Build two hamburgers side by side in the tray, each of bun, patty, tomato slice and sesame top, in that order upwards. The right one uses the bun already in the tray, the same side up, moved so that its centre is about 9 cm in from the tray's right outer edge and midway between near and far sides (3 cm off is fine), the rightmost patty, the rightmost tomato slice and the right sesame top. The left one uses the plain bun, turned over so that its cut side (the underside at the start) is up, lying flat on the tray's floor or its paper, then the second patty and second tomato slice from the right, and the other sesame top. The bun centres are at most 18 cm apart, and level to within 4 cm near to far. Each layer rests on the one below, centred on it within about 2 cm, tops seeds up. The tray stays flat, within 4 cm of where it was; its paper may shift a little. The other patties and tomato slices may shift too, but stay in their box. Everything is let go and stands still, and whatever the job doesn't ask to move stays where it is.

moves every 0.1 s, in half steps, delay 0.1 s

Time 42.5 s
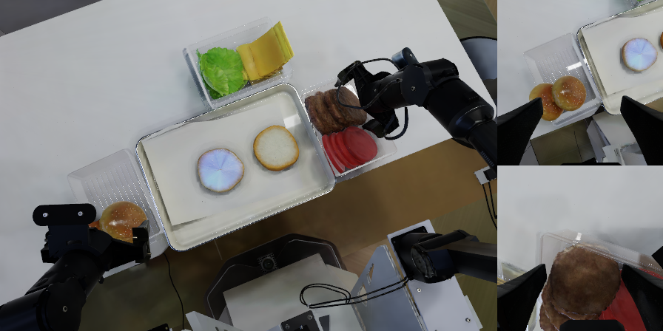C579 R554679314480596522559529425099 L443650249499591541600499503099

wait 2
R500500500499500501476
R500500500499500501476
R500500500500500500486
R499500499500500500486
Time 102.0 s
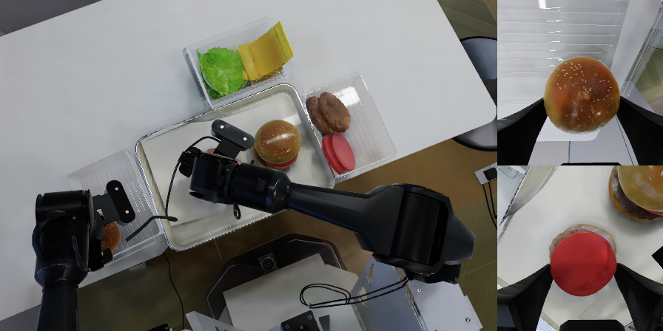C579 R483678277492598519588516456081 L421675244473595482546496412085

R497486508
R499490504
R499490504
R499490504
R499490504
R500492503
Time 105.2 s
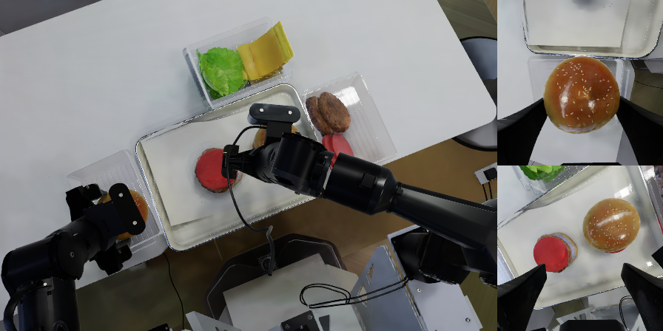C579 R507659280481596519598519503099 L441660255501596528542525412085

R561482505508466503500 L566506539518500466490
R549484505508470503500 L555506534515500472490
R552482505510470504500 L560506536515500469490
R561482505513468504500 L570506541513500465490
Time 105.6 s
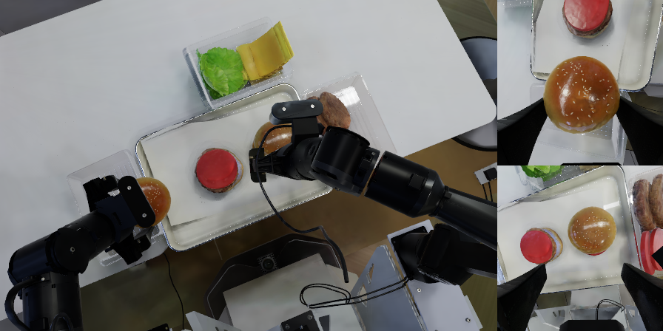C579 R516656281478596520596518519099 L449662259517593533546523414085

R552484505511472506500 L560504536512500469490
R555482505514472506500 L564504538510498468490
R559480507517472506500 L570504541511498465490
R554482507517474506500 L563504536509498469490
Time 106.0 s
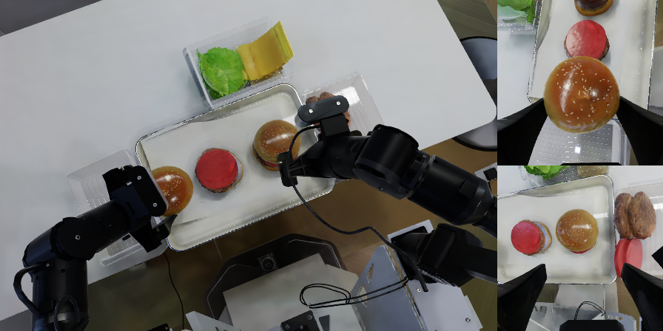C579 R527654282474594523592517536099 L460664265534586537550517415085

R556482507520476506500 L567504538509496469490
R559480507524476505500 L571504539508494468490
R556482507523478503500 L567504538506494469490
R555480508525480503500 L559516535505494473490
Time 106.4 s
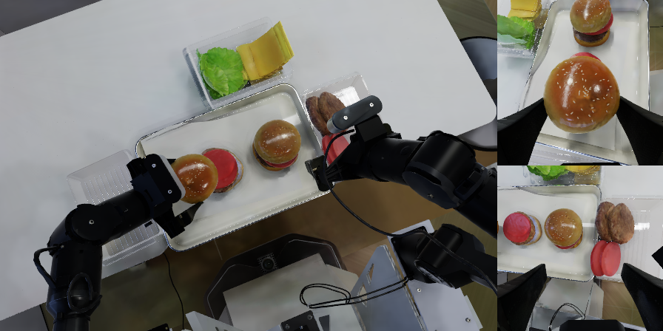C579 R538651283470591530586513550099 L472665271548578540554510416085

R552482508525484503500 L548524529503494477490
R545484506523486503500 L541528525505496482490
R535486508520488503500 L531524520505496485490
R525488506516492502500 L520522514504496490490
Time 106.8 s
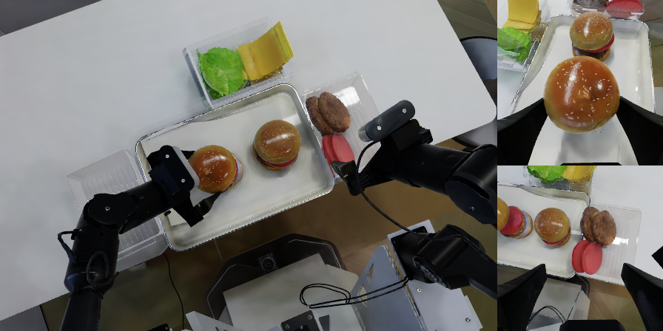C579 R547648284467587537582506558099 L479670275556572541556504417085

R517490506514494503500 L510520507
R510492504510496504500 L504520504
R508492506510498504500 L500518503
R507492504508498503500 L501516501
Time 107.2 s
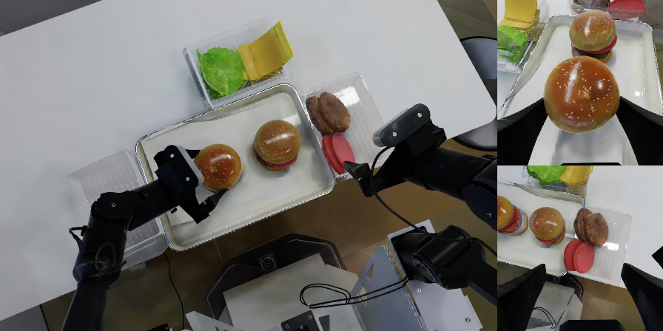C579 R551647284467585541580502560099 L480674276557571542557504418085

R507492504508498503500 L501514501
R507492504508498503500 L501514501
R504494504507498504500 L501510501
R499496504504500504500 L500504500
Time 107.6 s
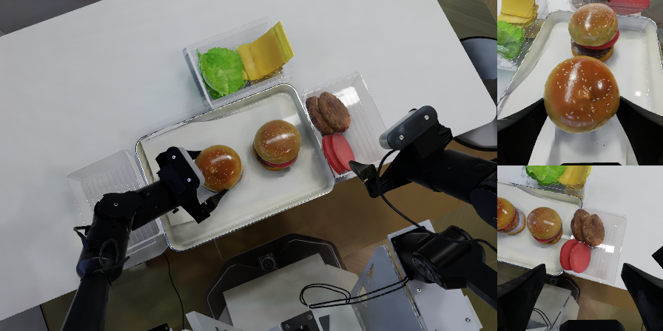C579 R553647284467584544579500561099 L480677276557570542557504418085

R496496504503500506500
R493496504503500506500
R493496504
R494496503
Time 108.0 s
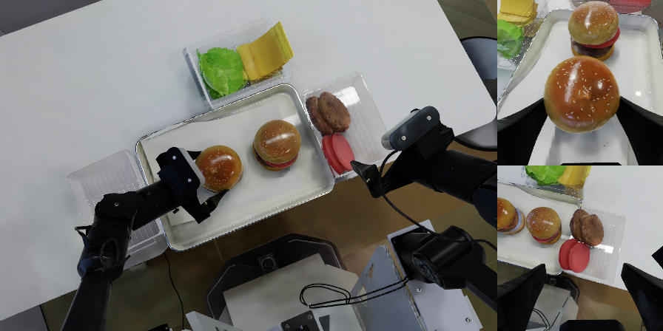C579 R553647284467584544579500561099 L480677276557570543557504418085

R494496503
R494496503
R493496504
R493496504
